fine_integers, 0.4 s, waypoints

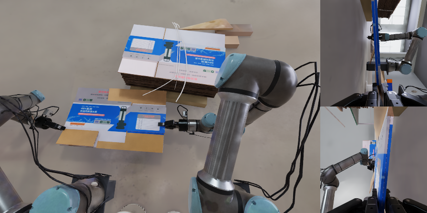R 371 13 95, -2 100 -1, 0 -1 -100, 14. L 324 610 92, -22 -98 -1, 1 -1 100, 11. Camera 124 -19 999, 38 4 -93, 5 -100 -2
37112,1290,9480,-15798,-126,135,1393,32392,60992,9249,15735,-1677,-1791,1086

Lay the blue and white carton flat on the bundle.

37107,907,9507,-15733,-88,88,38,32406,60969,9247,15735,-1677,-1791,0
